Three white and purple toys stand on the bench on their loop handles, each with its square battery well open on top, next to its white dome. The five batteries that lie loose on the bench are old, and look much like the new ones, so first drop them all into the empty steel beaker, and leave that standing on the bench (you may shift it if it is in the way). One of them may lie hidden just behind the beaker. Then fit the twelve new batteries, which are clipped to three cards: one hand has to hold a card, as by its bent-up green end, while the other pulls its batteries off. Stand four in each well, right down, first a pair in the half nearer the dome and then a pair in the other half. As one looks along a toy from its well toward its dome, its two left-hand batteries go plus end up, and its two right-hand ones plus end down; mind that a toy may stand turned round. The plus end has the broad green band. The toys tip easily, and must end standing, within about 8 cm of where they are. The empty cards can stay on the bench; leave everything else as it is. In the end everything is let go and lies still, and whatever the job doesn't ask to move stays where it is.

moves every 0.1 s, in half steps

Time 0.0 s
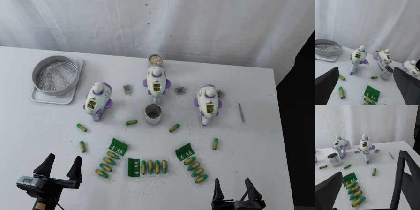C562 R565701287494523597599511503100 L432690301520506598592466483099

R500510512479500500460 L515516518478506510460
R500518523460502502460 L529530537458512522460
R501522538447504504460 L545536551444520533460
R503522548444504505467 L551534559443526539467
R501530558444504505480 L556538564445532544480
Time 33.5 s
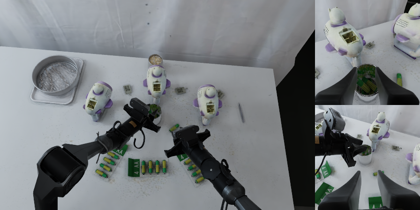C562 R521702328462558572588500547032 L500722360553543573581500441032

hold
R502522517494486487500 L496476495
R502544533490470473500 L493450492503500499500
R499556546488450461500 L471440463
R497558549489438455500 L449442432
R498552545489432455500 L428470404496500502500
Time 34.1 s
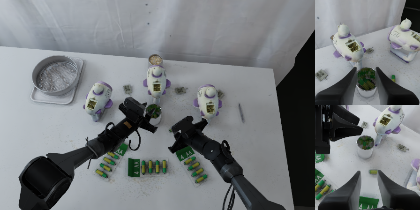C562 R522711335458571557572489568032 L496709354554540574581500441032

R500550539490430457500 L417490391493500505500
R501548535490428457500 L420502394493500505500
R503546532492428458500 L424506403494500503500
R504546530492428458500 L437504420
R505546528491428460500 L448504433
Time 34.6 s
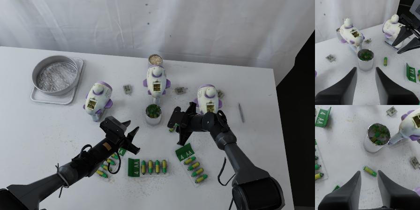C562 R522720343458586530526480595032 L482705334555542573580501440032

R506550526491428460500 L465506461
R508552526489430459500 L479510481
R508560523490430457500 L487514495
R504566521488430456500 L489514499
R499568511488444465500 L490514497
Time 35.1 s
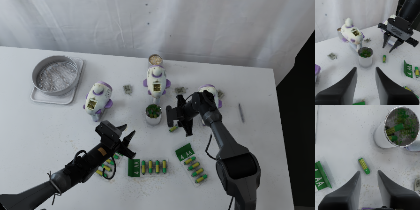C562 R523731350474596507475486596032 L480705330555541573580501439032

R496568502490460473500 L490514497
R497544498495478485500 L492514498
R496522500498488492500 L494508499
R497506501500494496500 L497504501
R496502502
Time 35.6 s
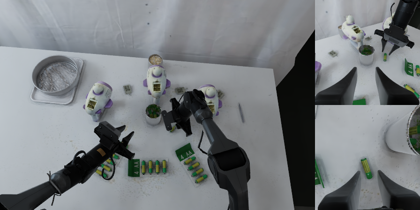C562 R523738349481598500462492592032 L479706330554543572580500440032

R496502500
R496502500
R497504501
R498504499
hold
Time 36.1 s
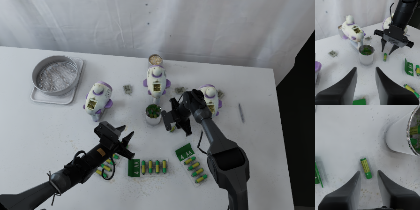C562 R523738350482598500461492592032 L479706330554543572580500440032

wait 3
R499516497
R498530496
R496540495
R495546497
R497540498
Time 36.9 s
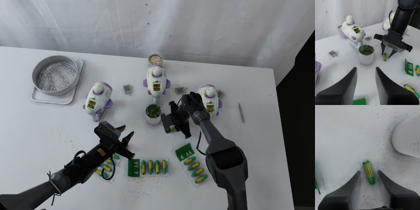C562 R523744348483599499460494591032 L479706330554543572580500440032

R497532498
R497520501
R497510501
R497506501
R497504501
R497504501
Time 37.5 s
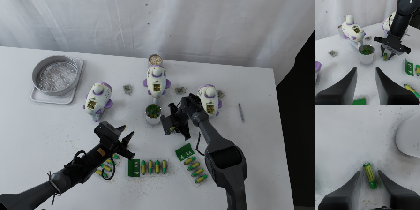C562 R523746348483599499460494591032 L479706330554543572580500440032

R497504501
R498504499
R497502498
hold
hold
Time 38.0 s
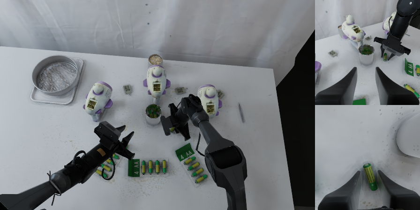C562 R523747348483598499460494591032 L479706330554543572580500440032

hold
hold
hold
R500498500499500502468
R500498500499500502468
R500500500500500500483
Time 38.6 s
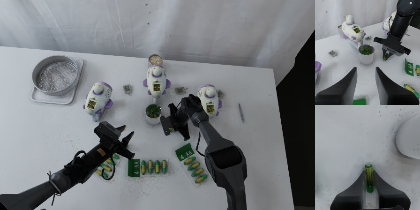C562 R522747348482598499460493591013 L479706330554543572580500440032

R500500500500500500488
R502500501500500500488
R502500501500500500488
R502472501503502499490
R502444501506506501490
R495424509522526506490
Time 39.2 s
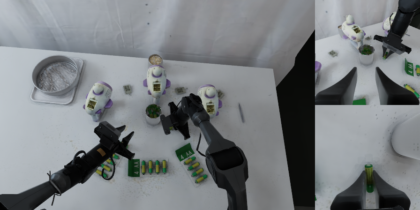C562 R522743348481598502462491592013 L479706330554543572580500440032

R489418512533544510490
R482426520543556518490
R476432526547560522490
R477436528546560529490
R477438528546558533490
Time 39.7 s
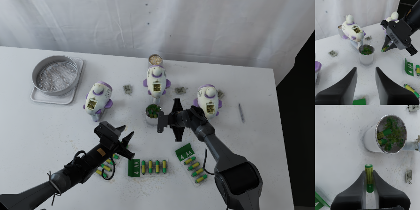C562 R518729350476590536501463593013 L479706330554543572580500440032

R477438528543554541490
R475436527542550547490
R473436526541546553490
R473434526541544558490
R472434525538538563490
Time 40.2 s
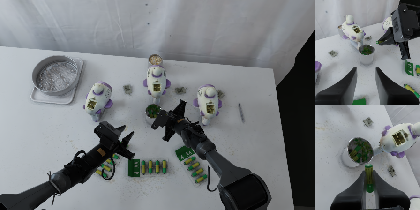C562 R513720354468567567544448573013 L479706330554543572580500440032

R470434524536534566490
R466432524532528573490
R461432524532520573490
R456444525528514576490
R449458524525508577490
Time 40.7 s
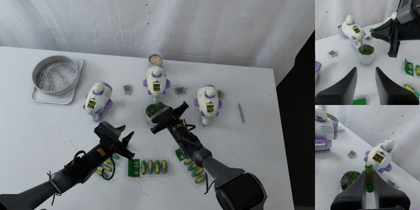C562 R506709359458533585579466552013 L479706330554543572580500440032

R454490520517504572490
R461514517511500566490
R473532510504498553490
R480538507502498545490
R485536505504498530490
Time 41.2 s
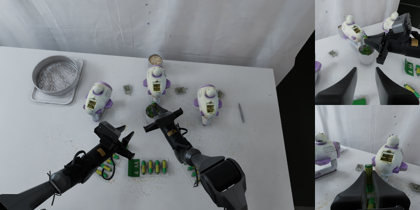C562 R501717361453514587588497548013 L479706330554543572580500440032

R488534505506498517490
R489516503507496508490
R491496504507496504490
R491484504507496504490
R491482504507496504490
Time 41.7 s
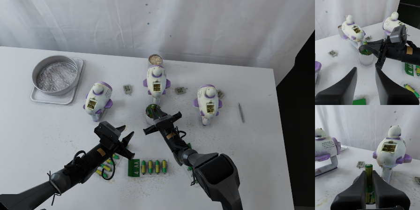C562 R500722361452512587588500548013 L479706330554543572580500440032

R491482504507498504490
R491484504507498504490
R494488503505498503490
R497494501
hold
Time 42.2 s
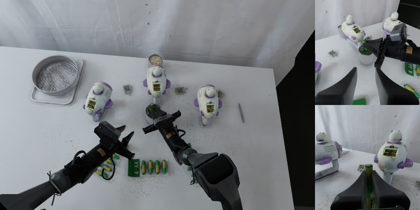C562 R499720362451509587587500549013 L479706330554543572580500440032

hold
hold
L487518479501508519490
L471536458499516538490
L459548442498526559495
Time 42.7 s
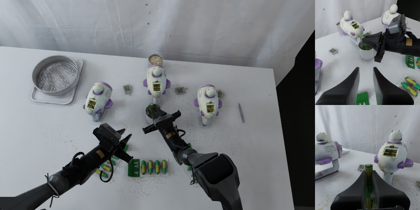C562 R499720362451509587587500549013 L476709327552549569577508436023

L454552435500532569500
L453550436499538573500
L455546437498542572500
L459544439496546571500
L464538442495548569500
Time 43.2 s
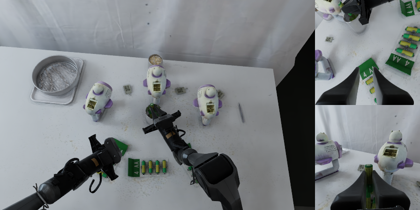C562 R499720362451509587587500549013 L466719315538574555544538419023

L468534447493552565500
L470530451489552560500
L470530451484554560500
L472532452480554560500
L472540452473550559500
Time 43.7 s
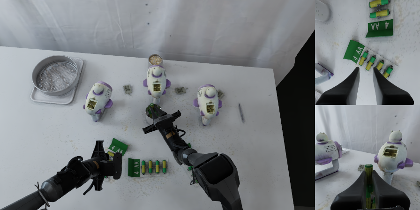C562 R499720362451509587587500549012 L459726305518592536495537407023

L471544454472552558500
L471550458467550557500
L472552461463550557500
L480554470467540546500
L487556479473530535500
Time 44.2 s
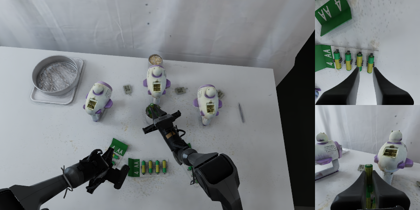C562 R499720362451509587587500549012 L454736298491599512458507409023

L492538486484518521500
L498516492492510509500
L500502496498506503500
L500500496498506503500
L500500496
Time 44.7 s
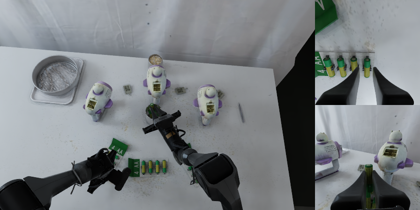C562 R499720362451509587587500549012 L453740298486599508454501411023

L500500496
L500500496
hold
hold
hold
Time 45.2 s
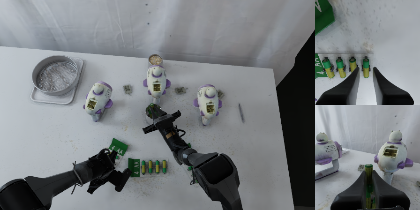C562 R499720362451509587587500549012 L454740297485599508453499412023

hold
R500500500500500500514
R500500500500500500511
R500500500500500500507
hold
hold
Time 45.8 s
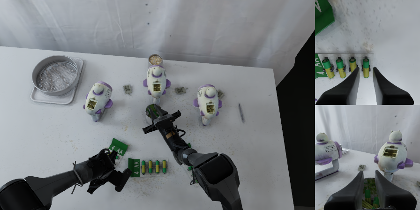C562 R499720362451509587587500549023 L454740297485599508453499412023

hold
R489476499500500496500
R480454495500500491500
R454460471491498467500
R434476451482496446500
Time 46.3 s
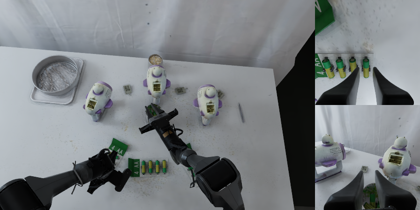C562 R494715359451515586586493551023 L454740297485599508453499412023

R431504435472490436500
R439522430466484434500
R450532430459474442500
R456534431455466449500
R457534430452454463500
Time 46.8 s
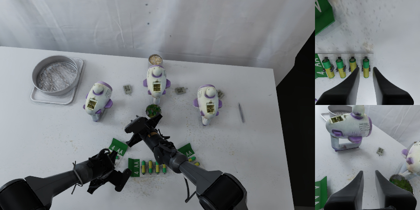C562 R481719346452554569569474568023 L454740297485599508453499412023

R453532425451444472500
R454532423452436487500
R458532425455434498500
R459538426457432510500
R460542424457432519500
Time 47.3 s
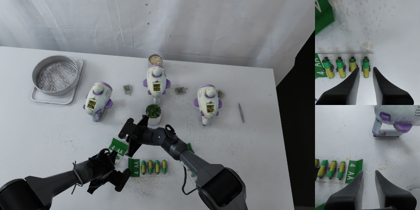C562 R472727332436573525532496595023 L454740297485599508453499412023

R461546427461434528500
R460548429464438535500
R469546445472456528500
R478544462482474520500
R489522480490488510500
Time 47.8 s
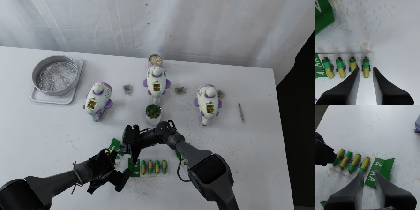C562 R467739321424565490502517598023 L454740297485599508453499412023

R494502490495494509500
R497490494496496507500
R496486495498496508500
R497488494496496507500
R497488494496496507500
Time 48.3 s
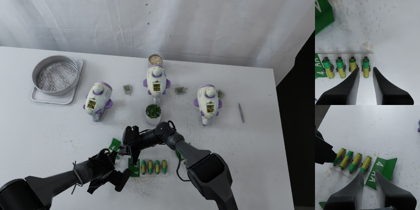C562 R466739321423563488500518598023 L454740297485599508453499412023

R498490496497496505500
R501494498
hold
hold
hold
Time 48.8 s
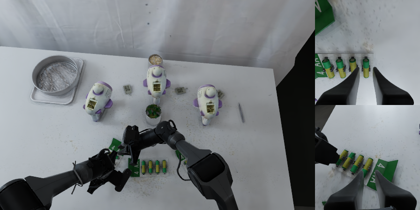C562 R466738321422562487499519598023 L454740297485599508453499412023

hold
R500516500501500498478 L500512500
R502528501501502498478 L498526499500498500500
R502538501501502498492 L500532500
R503540502 L500536500
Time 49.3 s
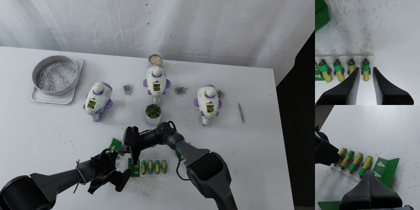C562 R466741321422561487498519598000 L453743297484598507452498412023

R507540500500502496500 L499532497
R511540497500502493500 L498528496
R512536495498502492500 L498518496
R512534495499500490500 L498512496
R511526497500500493500 L498508496
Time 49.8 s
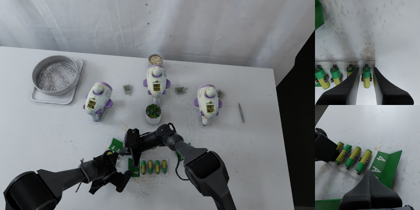C562 R467746320423562486498520598000 L453746297484598507452499412023

R509522496500500493500 L498506496
R509522496500500493500 L499506495
R509522496500500493500 L499506495
R509520496500500493500 L498504496
R509522496500500493500
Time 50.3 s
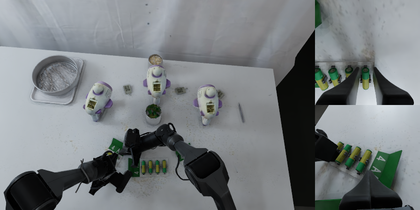C562 R467746320423562486498520598000 L453747297484598507453499412023

R508520498500502493500
R508518498
R508518498
R507516495
R507514495
R507514495
R505514496
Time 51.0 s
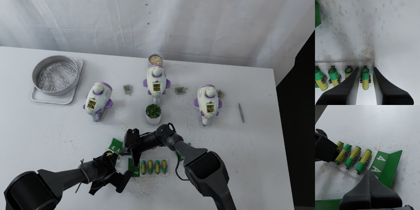C562 R467746320423563487499519598000 L453747297484598507453499412023

R504512498
R504512498
R504510498
R504510498
R504510498
R504510498
R504510498
R504510498
R503510499
R504510498
R504510498
R504510498 L500500500500500500477
R504510498 L500500500500500500477
R503510499 L498500499500500500489
R504510498 L498500499500500500489
R504510498 L498500499500500500489
R504510498 L500478500
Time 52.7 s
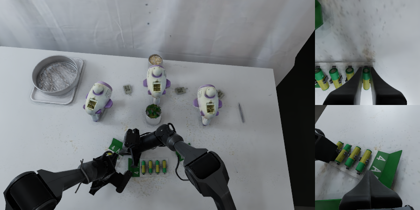C562 R467746320424563487499519598000 L454747297485599508453500412012

R503510499 L500454500
R504510498 L494434510512484486490
R504510498 L492424523523468472490
R504510498 L489430535532452461490
R503510499 L487438543535444455490
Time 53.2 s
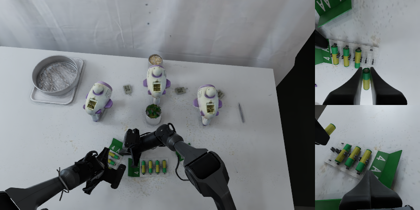C562 R467746320424563487499519598000 L451735300496598518469516406013

R504510498 L490446550534440453490
R504510498 L492446555535440451490
R504510498 L491448557534438448490
R503508499 L490448559534438448490
R503508499 L489448560534438448490
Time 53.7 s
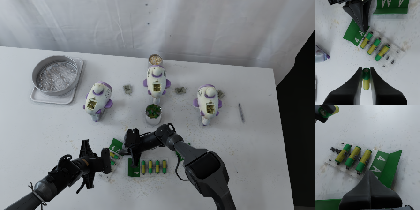C562 R467746320424563487499519598000 L447727309513590542519539410013

R503508499 L489446560533438447490
R504510498 L485444563532440444490
R504510498 L484442564533442443490
R503510499 L480440567533442443490
R503508499 L479438569534442441490
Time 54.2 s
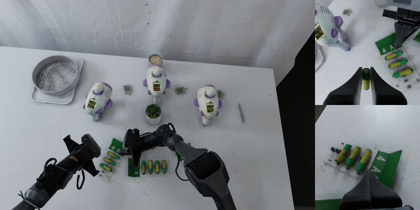C562 R467746320424563487499519598000 L443720320520574565567538436013

R503508499 L476434574533444438490
R504510498 L472430576533444438490
R504510498 L468428581534448437490
R504510498 L467426582536452437490
R503510499 L472426576533462447490
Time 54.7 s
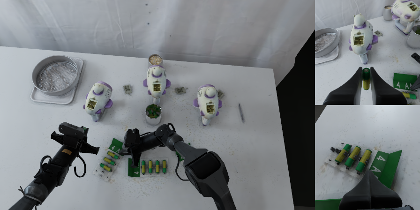C562 R467746320424563487499519598000 L437710333516552584596513474013

R503508499 L475428571529470457490
R503508499 L484442553523482472490
R504510498 L492456534516490484490
R504510498 L499468522513496494490
R504510498 L502472517511498497490
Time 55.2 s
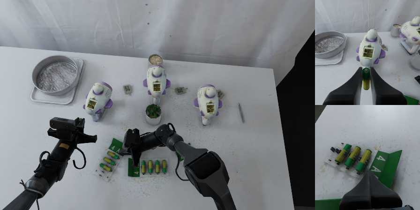C562 R467746320424563487499519598000 L434705339513543589599500485013

R503510499 L502472517510500499490
R503510499 L500472516510500499490
R503510499 L502478513507500500490
R504510498 L502486508
R504510498 L501494503
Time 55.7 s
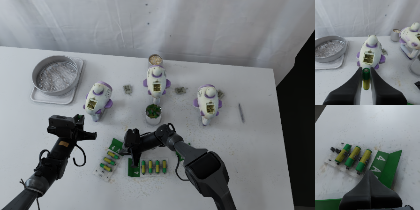C562 R467746320424563487499519598000 L435702341513539591599500486013

R504510498 L499498502
R504510498
R504510498
R503508499
R503508499 L505492528507500500490
R503510499 L508484558515502497490
R504510498 L512472583527502497490
R504510498 L514466593535502495490
